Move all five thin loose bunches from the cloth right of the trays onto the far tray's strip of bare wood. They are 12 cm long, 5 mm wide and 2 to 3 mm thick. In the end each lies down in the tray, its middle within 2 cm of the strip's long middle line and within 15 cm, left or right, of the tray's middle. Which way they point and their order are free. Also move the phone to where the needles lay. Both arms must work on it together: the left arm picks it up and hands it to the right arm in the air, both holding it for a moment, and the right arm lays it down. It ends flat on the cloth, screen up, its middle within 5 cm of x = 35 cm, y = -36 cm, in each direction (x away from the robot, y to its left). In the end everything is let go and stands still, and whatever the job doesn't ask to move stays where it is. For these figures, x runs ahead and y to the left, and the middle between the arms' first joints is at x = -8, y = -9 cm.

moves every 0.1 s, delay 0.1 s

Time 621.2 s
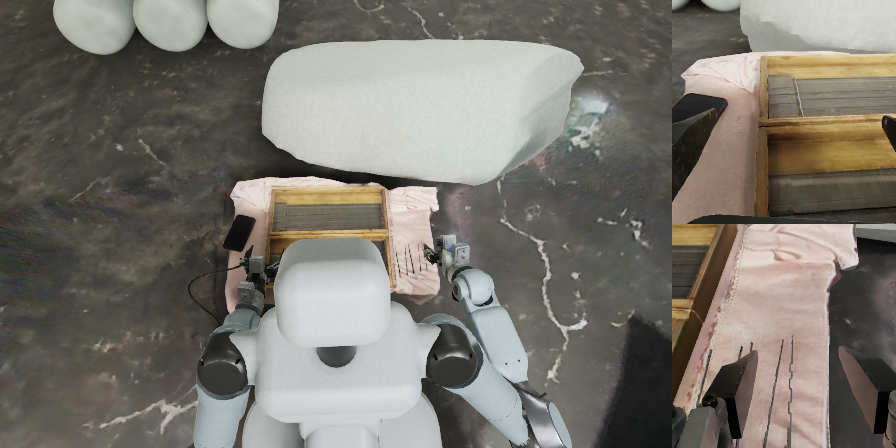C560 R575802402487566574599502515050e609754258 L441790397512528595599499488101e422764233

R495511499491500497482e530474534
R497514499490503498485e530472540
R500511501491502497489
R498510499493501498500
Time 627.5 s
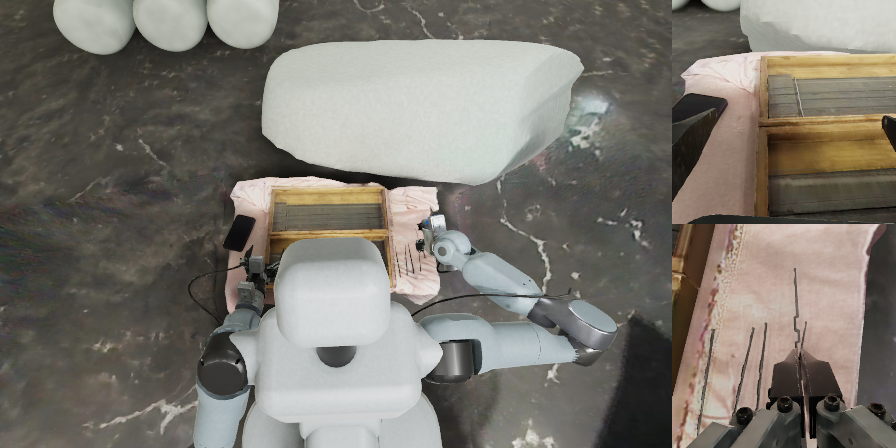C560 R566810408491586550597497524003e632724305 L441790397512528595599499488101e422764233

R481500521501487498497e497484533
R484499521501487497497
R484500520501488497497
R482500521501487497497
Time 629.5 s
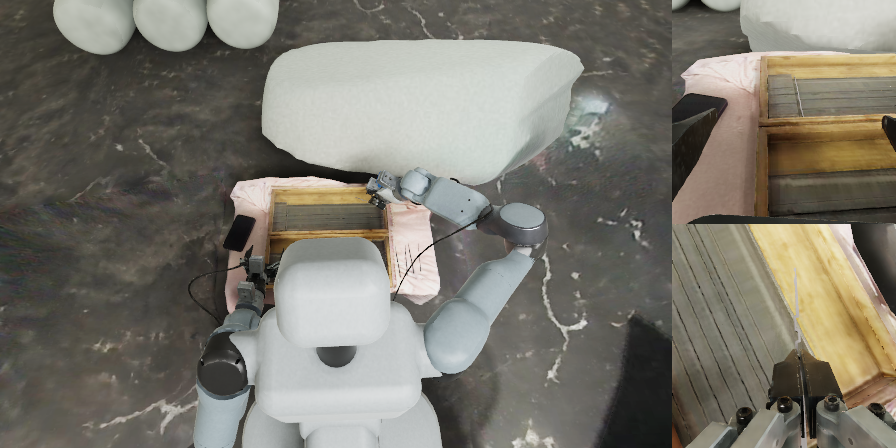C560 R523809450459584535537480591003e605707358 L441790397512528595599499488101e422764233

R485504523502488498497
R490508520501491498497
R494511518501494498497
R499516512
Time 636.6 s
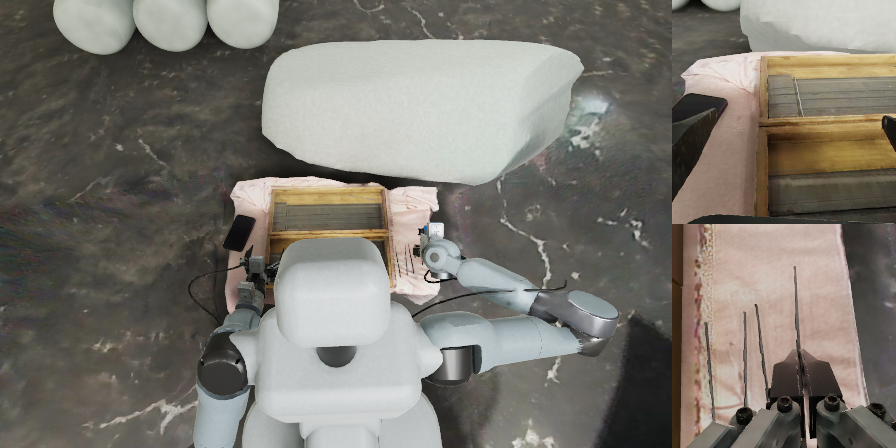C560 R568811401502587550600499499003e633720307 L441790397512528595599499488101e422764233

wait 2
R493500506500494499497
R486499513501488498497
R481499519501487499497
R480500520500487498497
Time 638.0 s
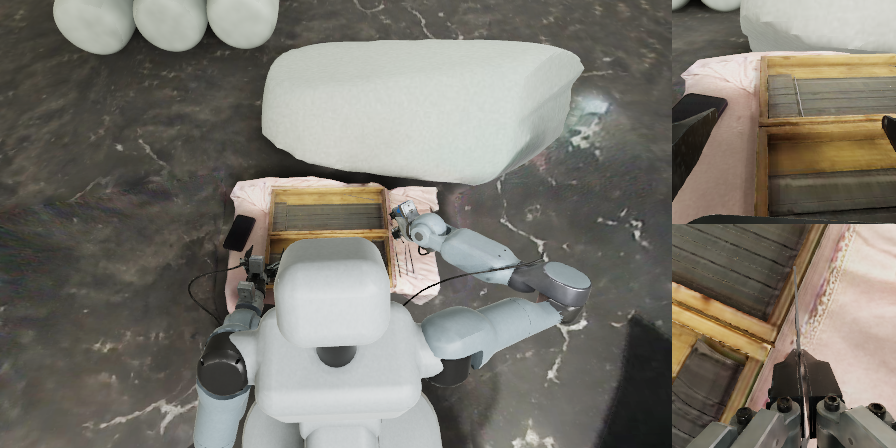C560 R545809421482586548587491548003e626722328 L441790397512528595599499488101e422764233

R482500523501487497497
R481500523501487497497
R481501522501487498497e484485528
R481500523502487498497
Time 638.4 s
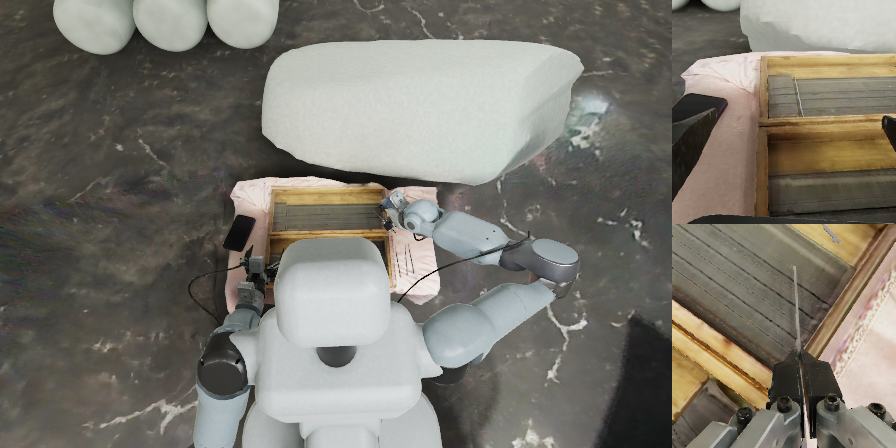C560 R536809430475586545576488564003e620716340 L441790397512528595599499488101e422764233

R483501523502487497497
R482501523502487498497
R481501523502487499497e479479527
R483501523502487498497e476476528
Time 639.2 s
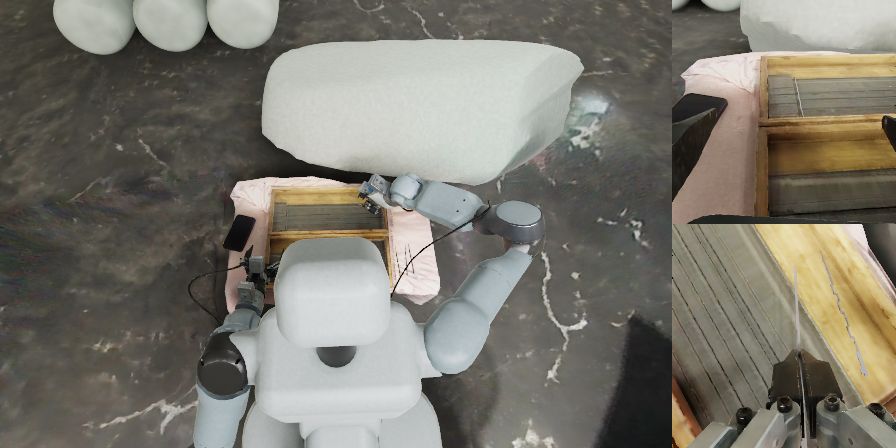C560 R518809447462585537544481588003e604706360 L441790397512528595599499488101e422764233

R482502523502488498497e469490522
R483502525502487498497
R488507523502490498497
R491510521502492498497
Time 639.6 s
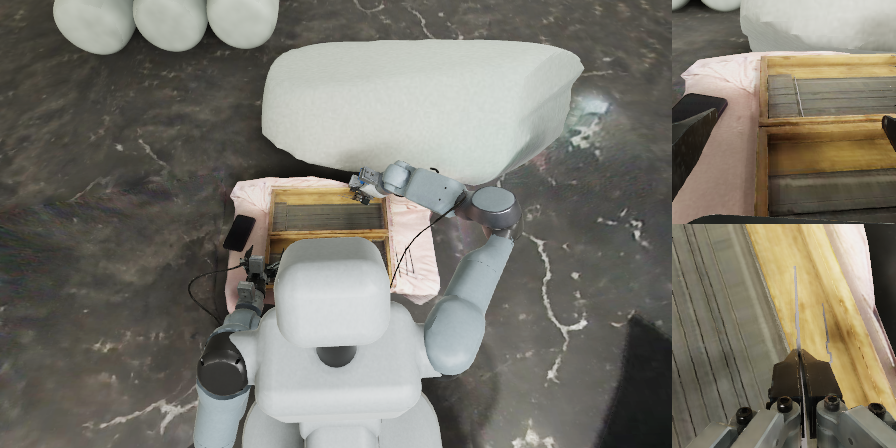C560 R509810455457584532526478594003e592704368 L441790397512528595599499488101e422764233

R495516513501496499497
R498517510
R501518506
R500517505
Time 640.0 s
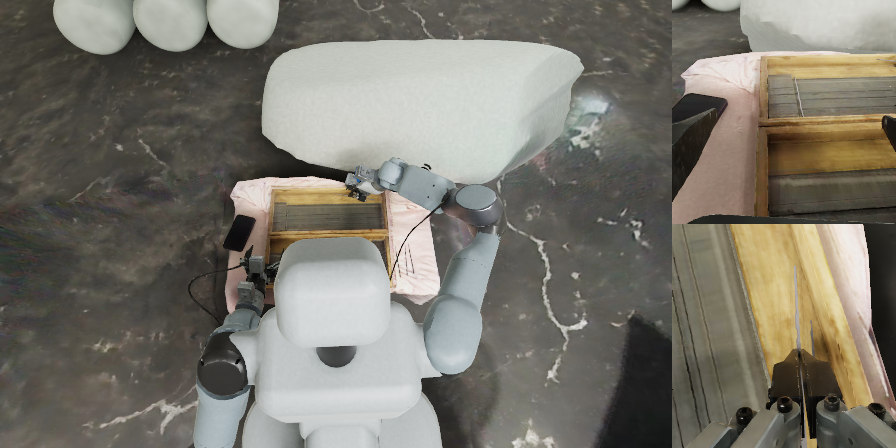C560 R506815460456584531521477595003e585707371 L441790397512528595599499488101e422764233

R501511502500500499514
R502504501500500499506
R501499501
hold
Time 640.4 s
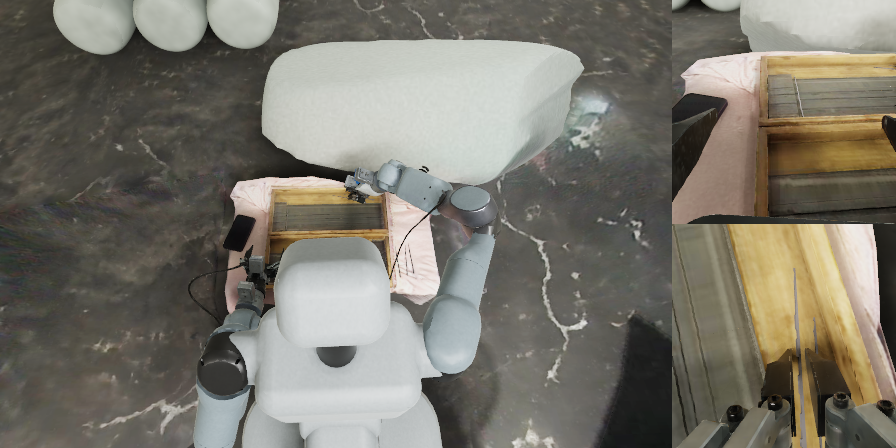C560 R506818461456584531521477595009e583709372 L441790397512528595599499488101e422764233

R502492500
R503486499
R506471495500500500506
R507460491499500500506
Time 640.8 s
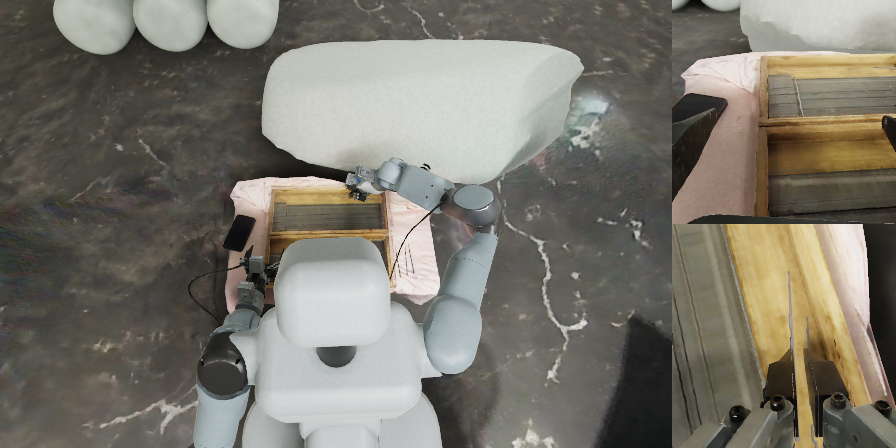C560 R507814460457585531521476595008e586706371 L441790397512528595599499488101e422764233

R509451486
R510448482
R505468487
R498488494
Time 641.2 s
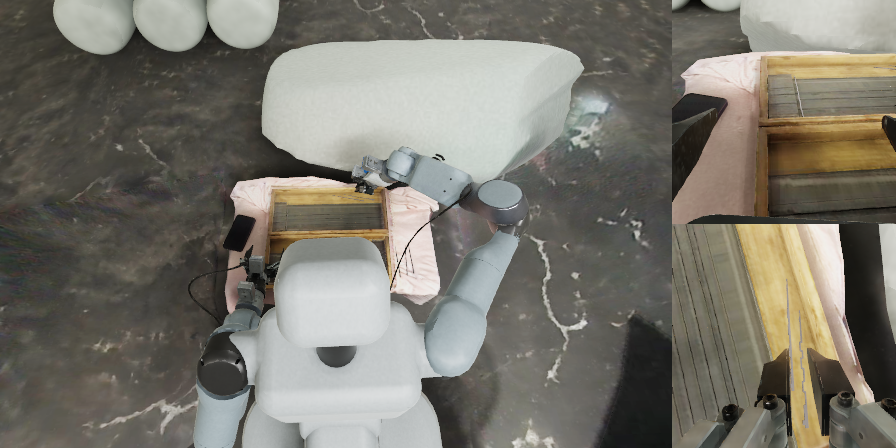C560 R512796456457585531522477595013e594696367 L441790397512528595599499488101e422764233

R497501496
hold
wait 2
R499502498500500501500e502502499
R495504496500502504500e506507497
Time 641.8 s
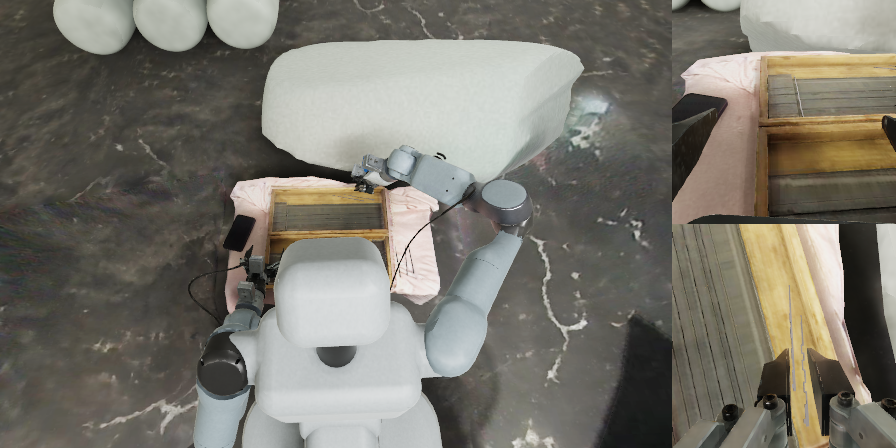C560 R511795454456585530521477595013e596696365 L441790397512528595599499488101e422764233

R492506493500505507500e511513494
R489508488499508510500e515518490
R488510484498511513500e519523486
R491510482498514514500e522527482
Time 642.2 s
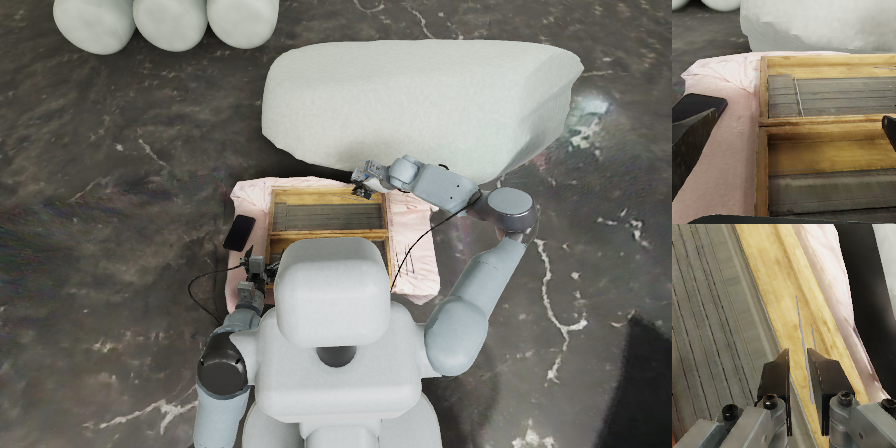C560 R508798452450580534533480592013e601701362 L441790397512528595599499488101e422764233

R497509481497517514500e525529477
R503508479497519513500e526529473
R512508478496521512500e527527468
R521508474495523511500e528525464
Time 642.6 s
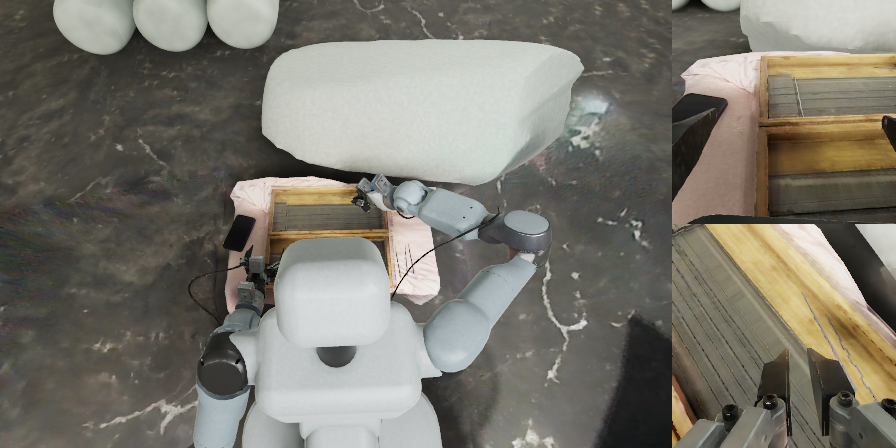C560 R510802445447571546559492580013e611712352 L441790397512528595599499488101e422764233

R531508473494525508500e527521461
R537509468493524506500e526517459
R542509464492523503500e524512458
R547509460491523500500e522507459
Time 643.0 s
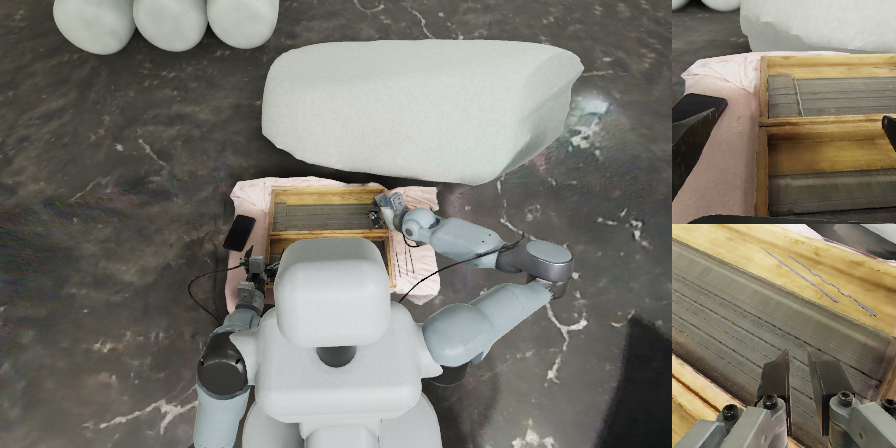C560 R525806434459571557584505554013e621720337 L441790397512528595599499488101e422764233

R546507456491521498500e520502460
R545506453492519497500e518498462
R543505453492516495500e515495466
R539503455492513495500e512493470
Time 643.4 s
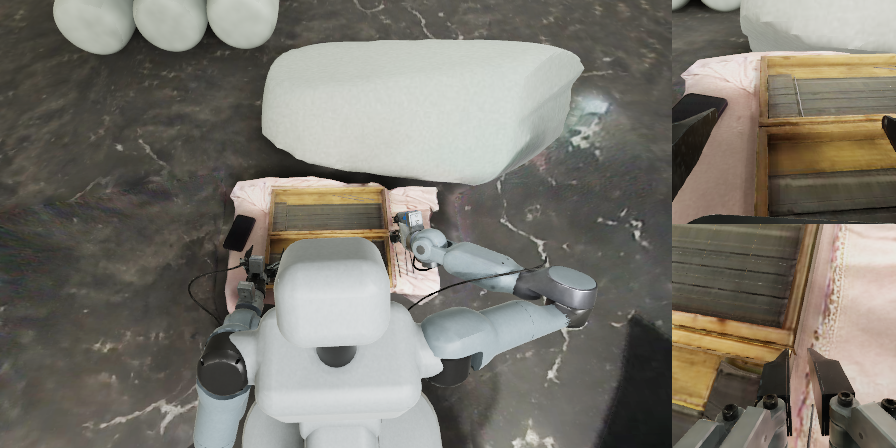C560 R546810416480580557597506525013e629720321 L441790397512528595599499488101e422764233

R532500460493511495500e510492475
R527500465494509495500e507492481
R518499474496506496500e505494487
R511498485498503497500e503496492
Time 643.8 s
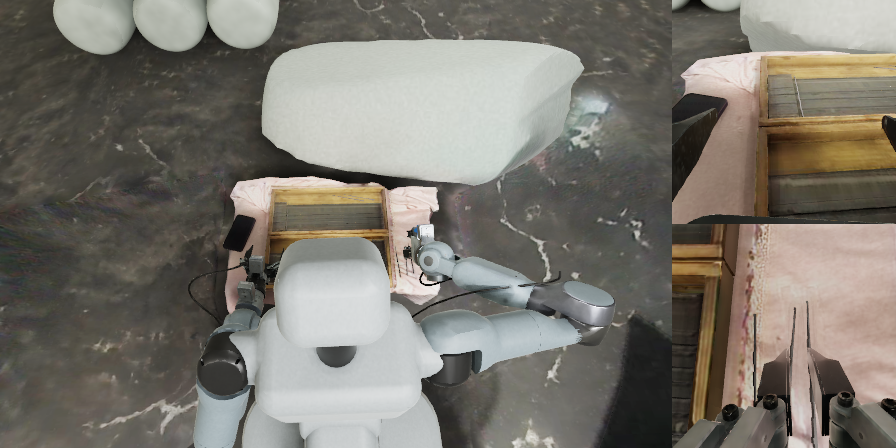C560 R559811400495586550600501509013e632717312 L441790397512528595599499488101e422764233

R503498495e501498497
hold
hold
hold
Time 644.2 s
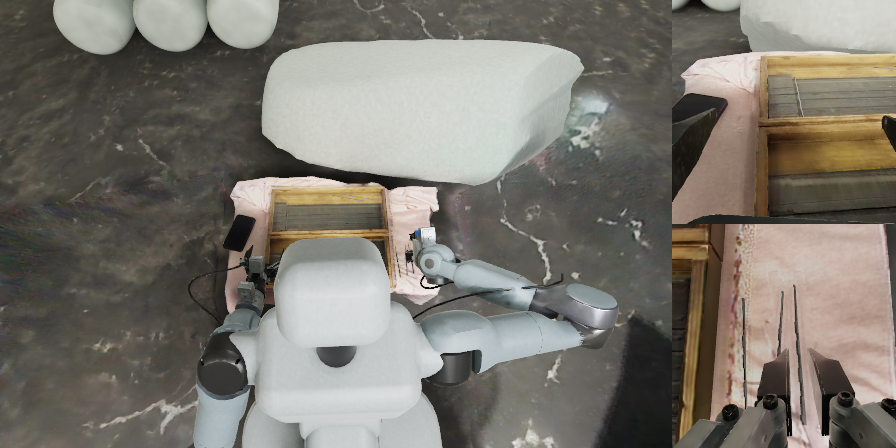C560 R560811397497587549600499508013e633717311 L441790397512528595599499488101e422764233

hold
R501506501
R501513501
R500520501500499500500
R501524501
R502522500
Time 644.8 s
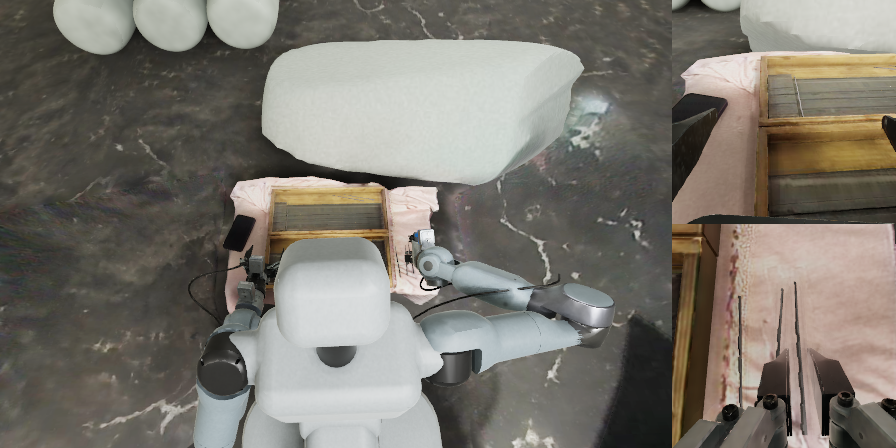C560 R560816398497586550600499509013e632719311 L441790397512528595599499488101e422764233

R502518500
R500514500
R500513500
R500508500499500500486
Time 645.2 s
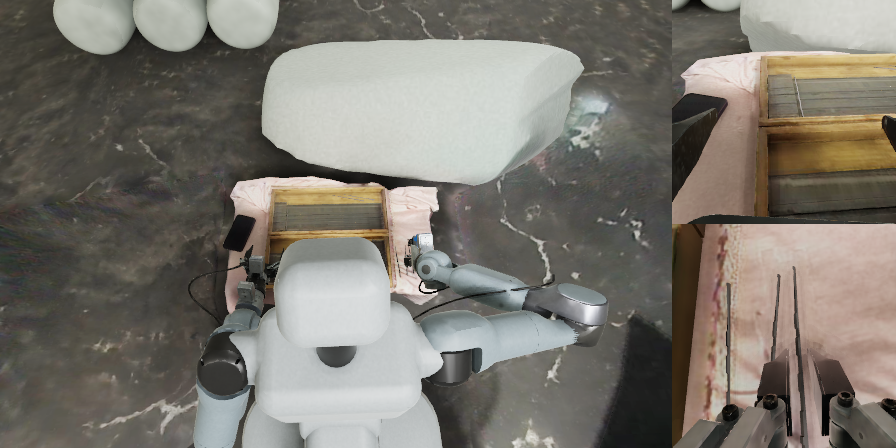C560 R561822398497587550600499509013e631721313 L441790397512528595599499488101e422764233

R501505499499500500486
R503504498499500500492
R504503499
R504496499
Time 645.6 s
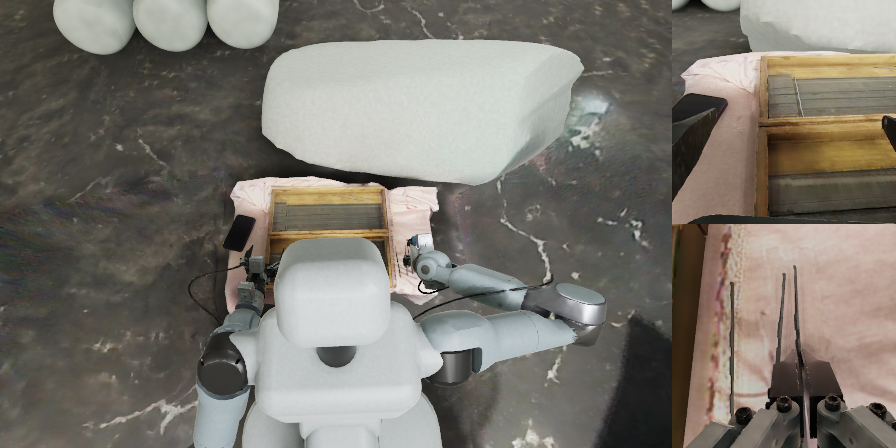C560 R560823399496587550600500509004e631722313 L441790397512528595599499488101e422764233

R503489499
R500471502
R495456507
R496467508
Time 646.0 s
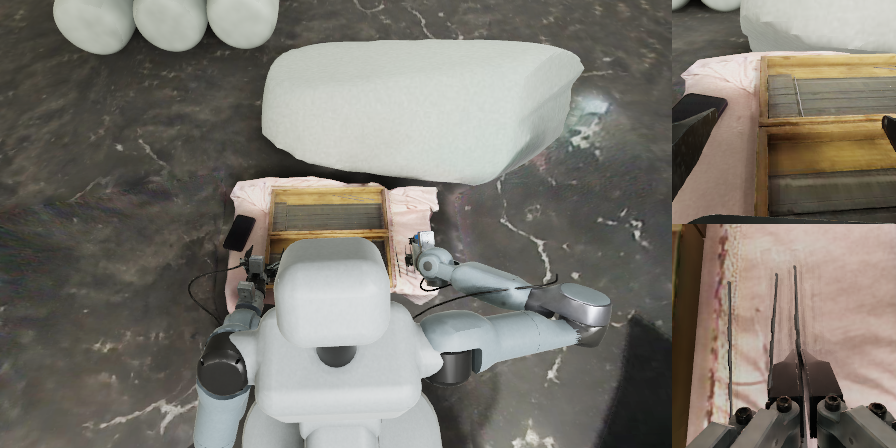C560 R561817397497588548600499508004e632719312 L441790397512528595599499488101e422764233

R496486505
R498498500
R499498501
R499498501
R499498501
R499498501
R499499501
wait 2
R493499507501495499497
R486498513501490498497
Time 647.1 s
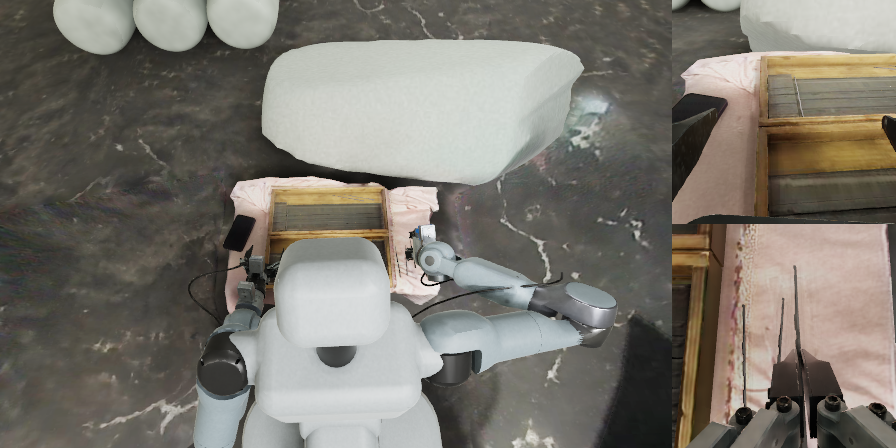C560 R560811399496587549599499510004e632717312 L441790397512528595599499488101e422764233

R482499517501488498497
R481499520501489498497
R481500521501489498497
R480500521501489498497
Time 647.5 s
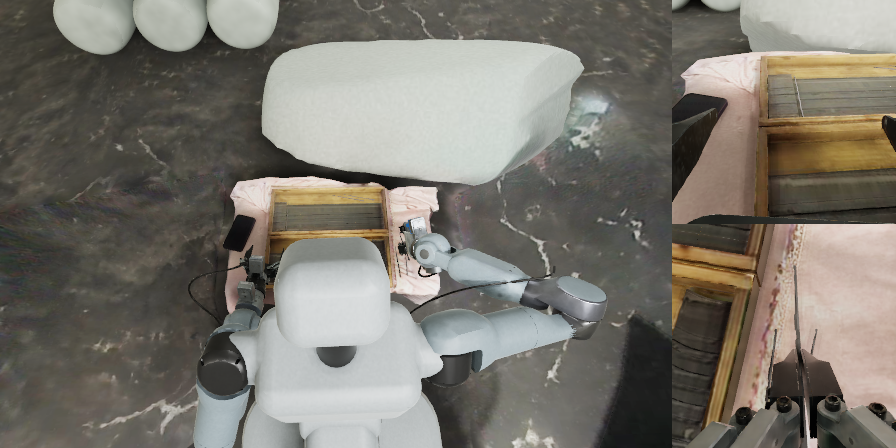C560 R552810406490586549596496527004e630720317 L441790397512528595599499488101e422764233

R481500520500489498497e491498525
R480501520500488498497e491494527
R483500522501488497497
R482501520501489497497
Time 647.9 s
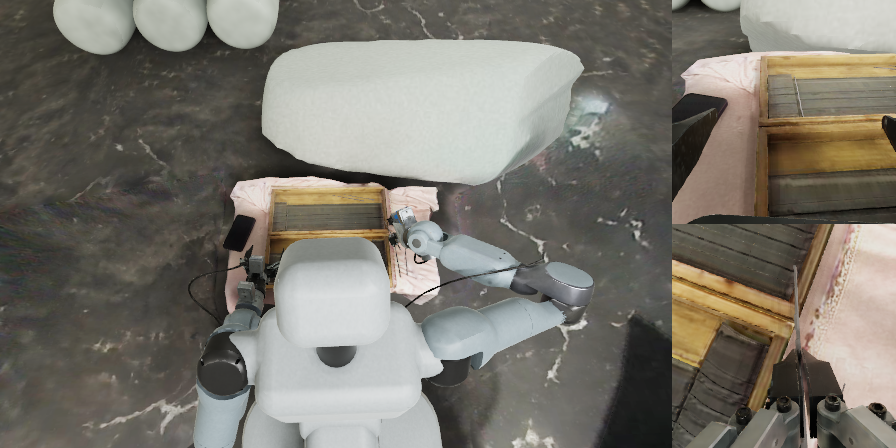C560 R543809415483586548590493543004e626721327 L441790397512528595599499488101e422764233

R481501520501489497497
R480502520500489498497e487487529
R482502521500489498497e486482530
R484501522501489497497
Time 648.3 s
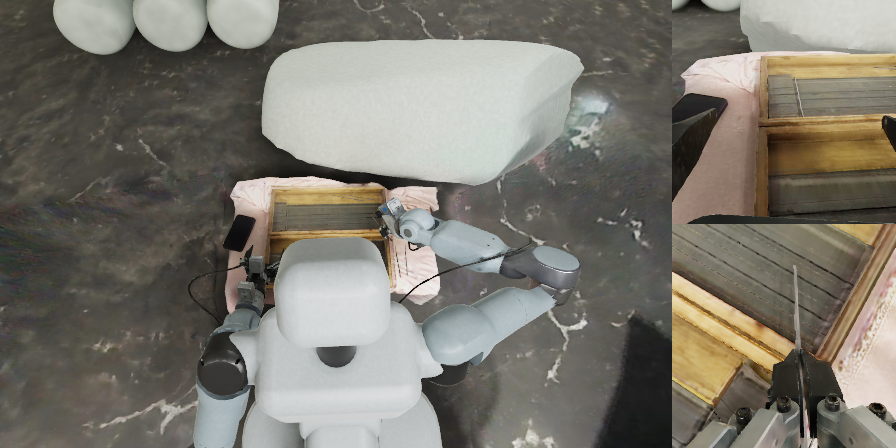C560 R534809423477586546581491558004e621719337 L441790397512528595599499488101e422764233

R483502521501489497497
R482502520501488497497e483484526
R483502521502488498497e482482526
R484502522502489498497
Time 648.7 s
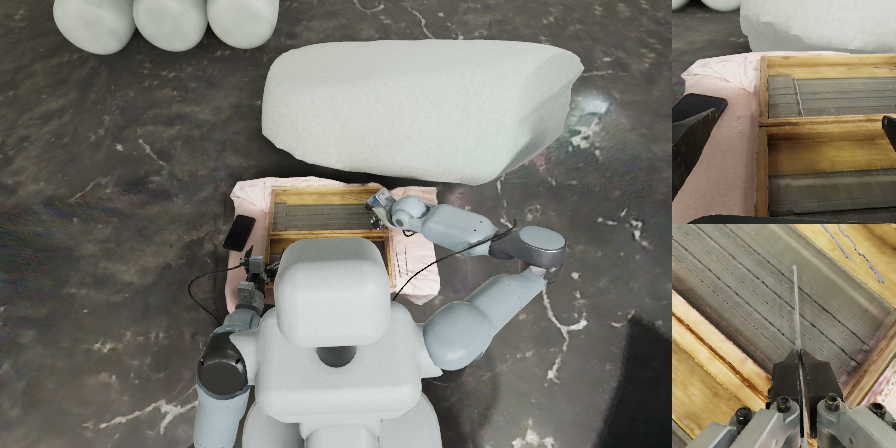C560 R525808431471586543569488571004e615714347 L441790397512528595599499488101e422764233

R484504521502489498497
R482503522502489498497
R483503522502489498497e475478526
R483502522502489498497e472475526
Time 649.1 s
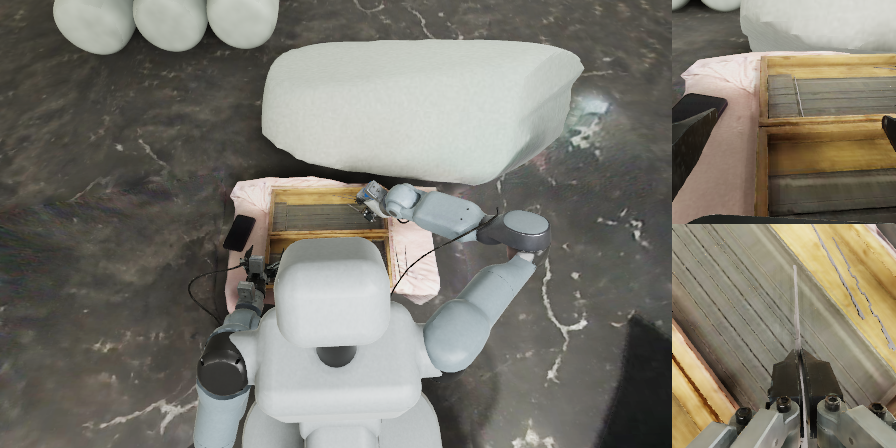C560 R516809439465585540556485582004e607710356 L441790397512528595599499488101e422764233

R486502523502489497497
R486504523502489497497
R484504523502489498497
R484503523502490498497e470491518
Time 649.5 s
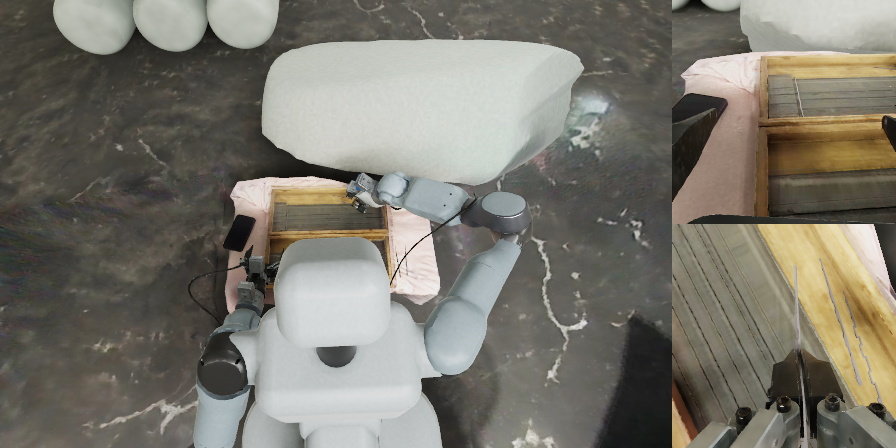C560 R507809447460585535540481590004e597704365 L441790397512528595599499488101e422764233

R484503524503490498497e468491518
R484503524503489498497
R489509521502491498497
R493512519501494498497
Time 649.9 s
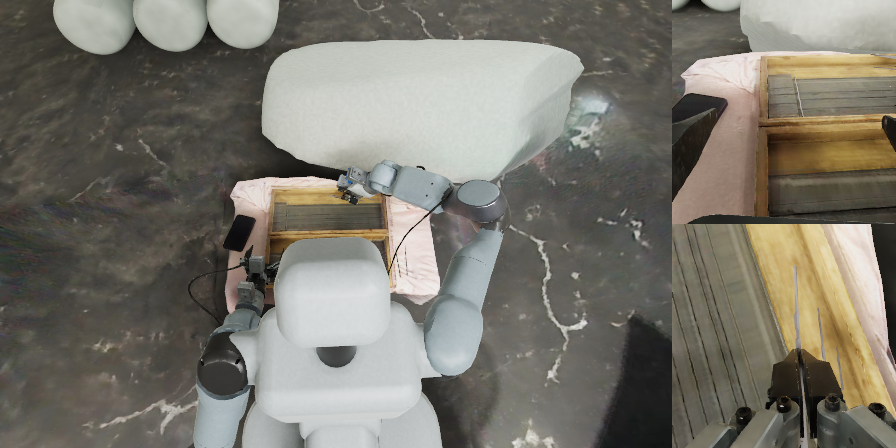C560 R498809455456584531524478594004e585702372 L441790397512528595599499488101e422764233

R497517512
R499518509
R501519505
R501518504
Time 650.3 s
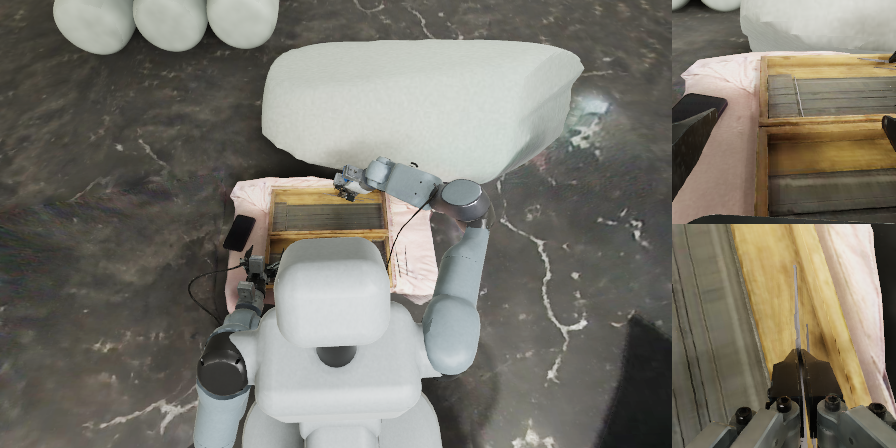C560 R496814460455584530521477595004e578706374 L441790397512528595599499488101e422764233

R502511502500500499514
R502505501500500500506
R502502501
R502501500
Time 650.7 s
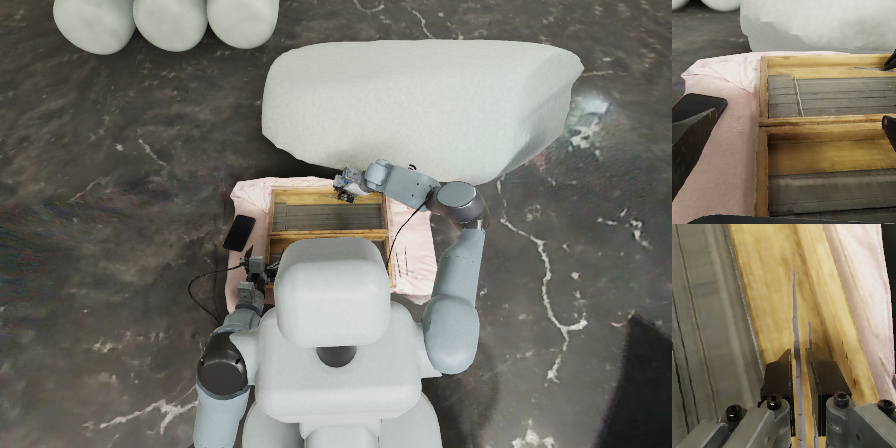C560 R495817460455584530520477595010e576708375 L441790397512528595599499488101e422764233

R503494499
R504487499
R506471496500500500505
R507460491500500500505
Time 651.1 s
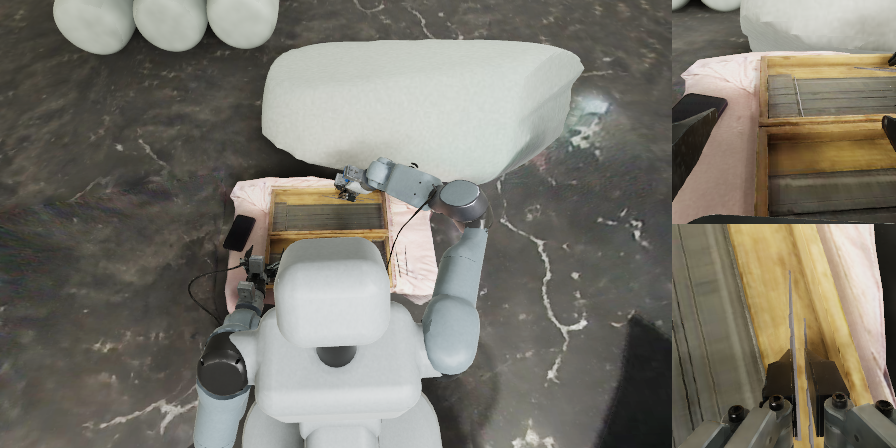C560 R497814460456585530521477595009e579705374 L441790397512528595599499488101e422764233

R509452486
R510451481
R506470486
R500490494
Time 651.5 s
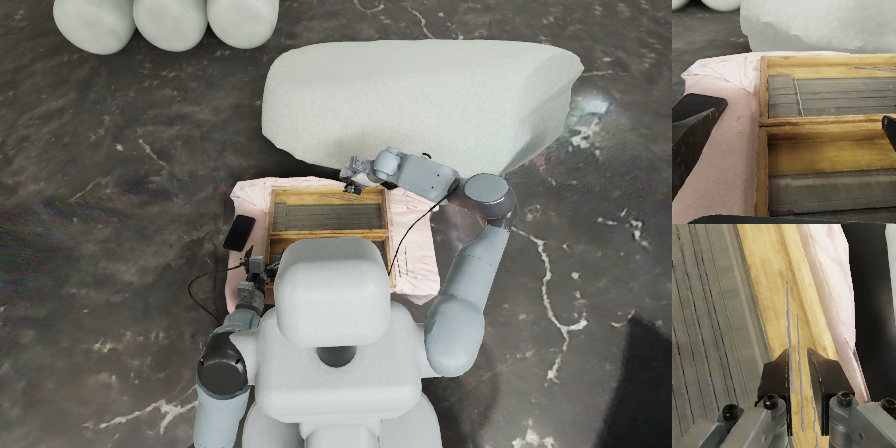C560 R502796455456585530521477595013e588694370 L441790397512528595599499488101e422764233

R498502496
R500502499
R500502499
R500502499
R501502499
R501502499
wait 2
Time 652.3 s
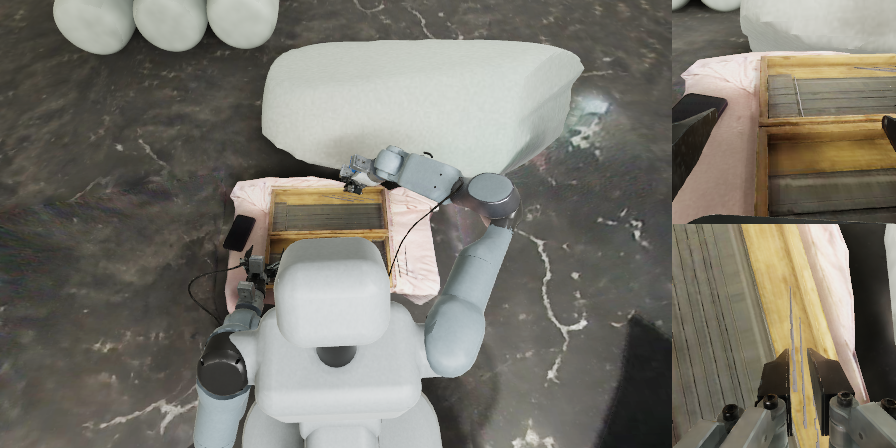C560 R501795454456584530520477595013e589693369 L441790397512528595599499488101e422764233

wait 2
R499501499e501501499
R496503497500502503500e504505498
R492504494500505506500e509510496
R490506491500507509500e514515493
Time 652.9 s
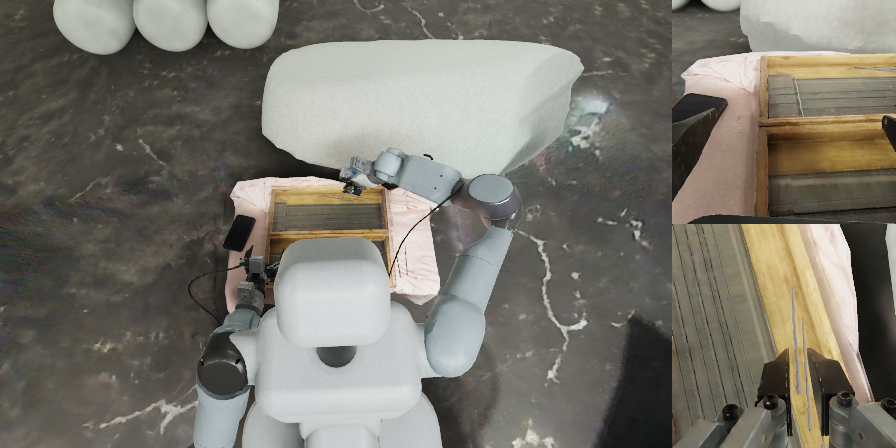C560 R501796454454583531524478595013e590695369 L441790397512528595599499488101e422764233

R488507487500509511500e518520490
R489507485499511513500e521524487
R492506483498514514500e524526484
R498504483498517514500e526527480
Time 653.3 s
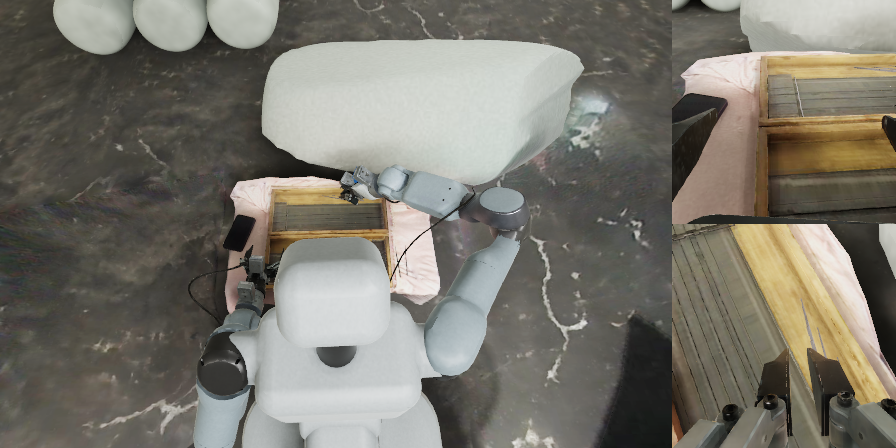C560 R498799449447576539541483590013e598703364 L441790397512528595599499488101e422764233

R505504482497519513500e527527477
R512504480496521512500e527526473
R521504479496522511500e528524470
R529505476495523509500e528522467
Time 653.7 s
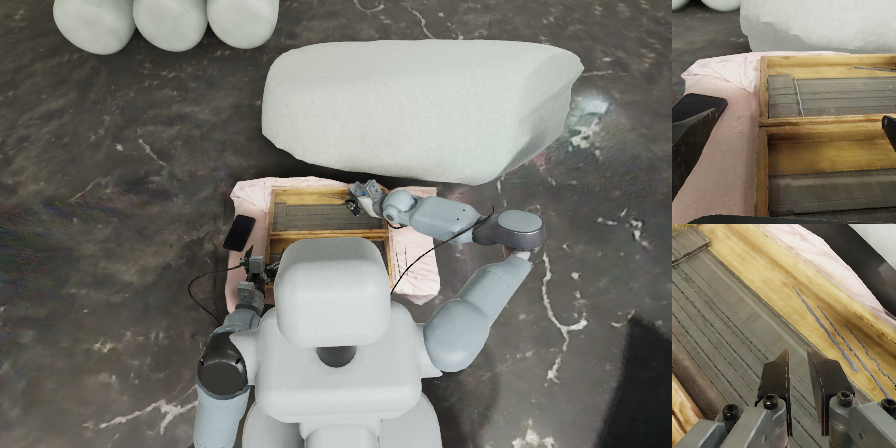C560 R503802443449568552568496573013e608713354 L441790397512528595599499488101e422764233

R538507472493525506500e527519465
R542507468492524504500e525515464
R545507464492523502500e524511463
R548507460492522499500e521508464
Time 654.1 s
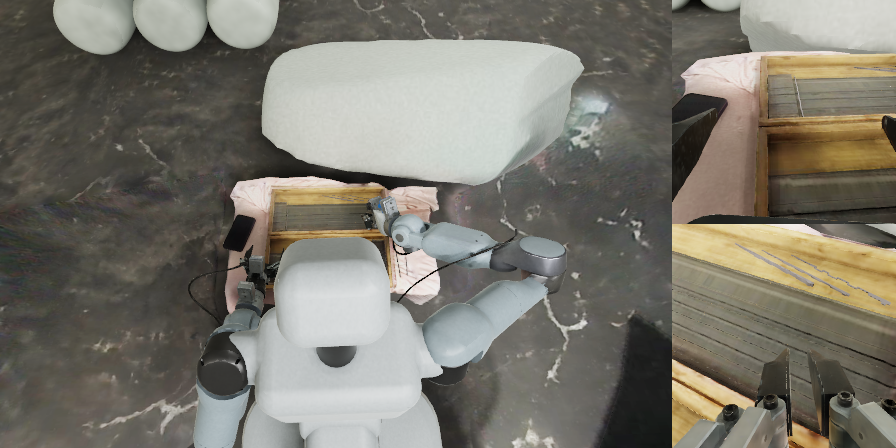C560 R521806432465571561590507544013e619720340 L441790397512528595599499488101e422764233

R547507456491520498500e519504465
R545506454491518497500e517501467
R543504455492516496500e515498470
R537502457492514495500e512497474
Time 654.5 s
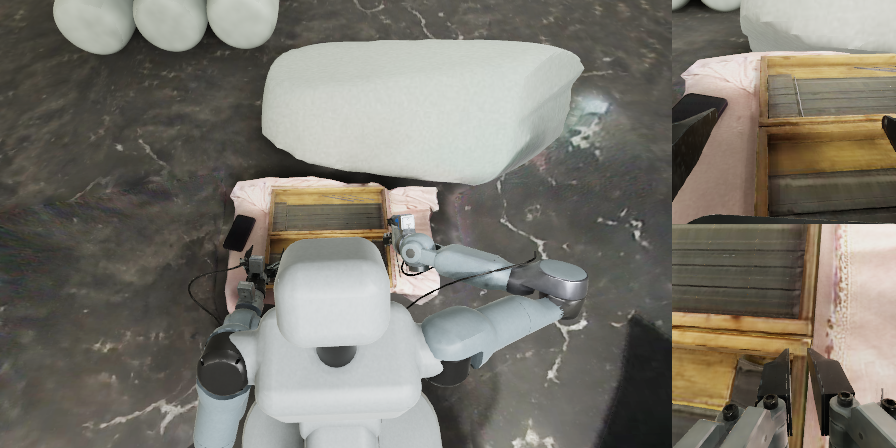C560 R542811413486580558599506515013e626721327 L441790397512528595599499488101e422764233

R532500462493511495500e509496479
R524498469495508496500e508495483
R519498476496506497500e506496487
R510497486498503498500e503498492
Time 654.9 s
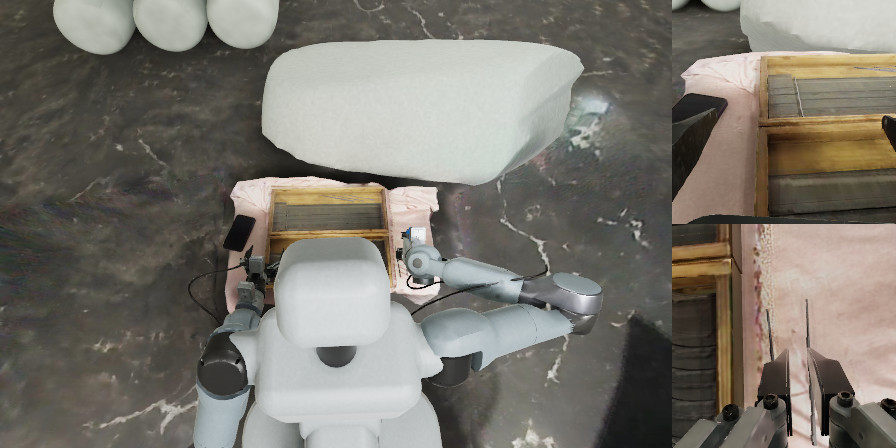C560 R555812398500586550600500499013e630720319 L441790397512528595599499488101e422764233

R504497496e501499497
R500498500
R500498502
R500498502
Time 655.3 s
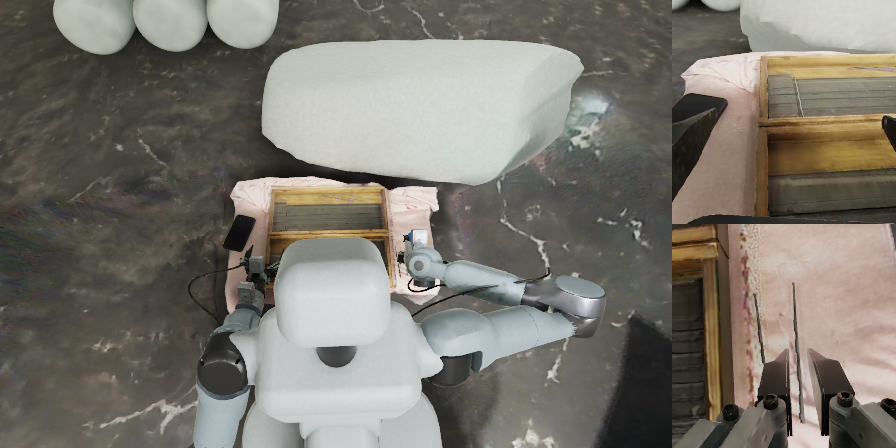C560 R556811395502587549600499498013e630720317 L441790397512528595599499488101e422764233

R500498502
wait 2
R500506502
R500512502
R502521501499499500500
R502525500
R503523499
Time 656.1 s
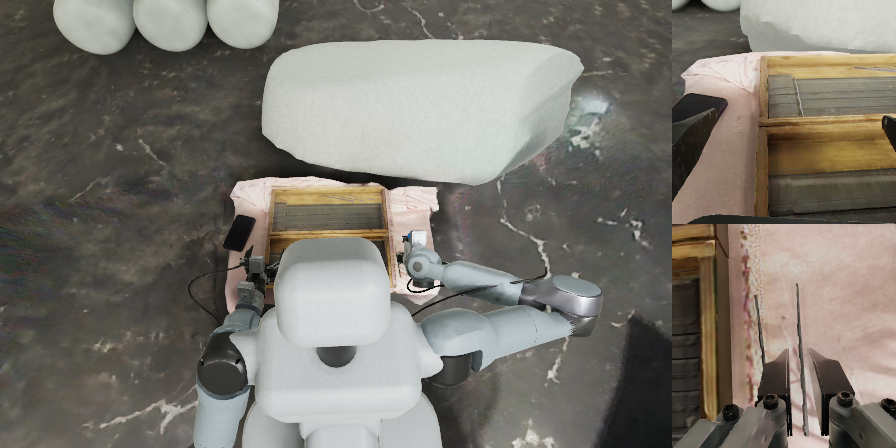C560 R556815397501587550600499498013e630721318 L441790397512528595599499488101e422764233

R502519499
R502515499
R502514499
R501509498500500500487
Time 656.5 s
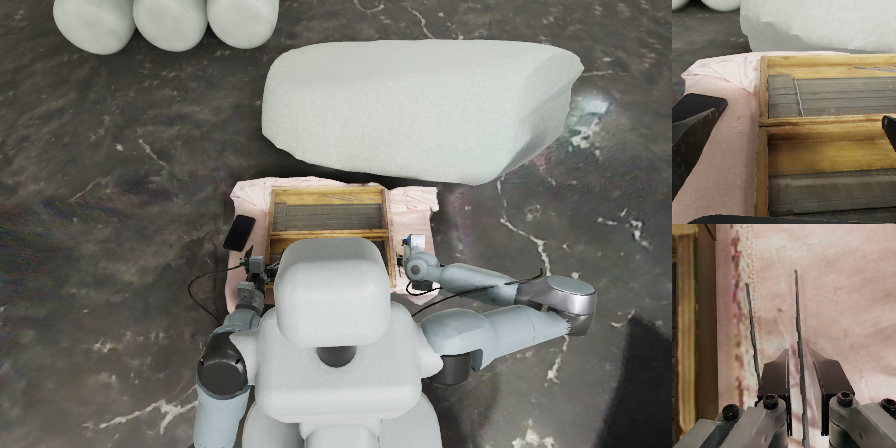C560 R556822397501587550600499498013e629724319 L441790397512528595599499488101e422764233

R501505498500500500487
R502504497499499500492
R502503497
R502496497
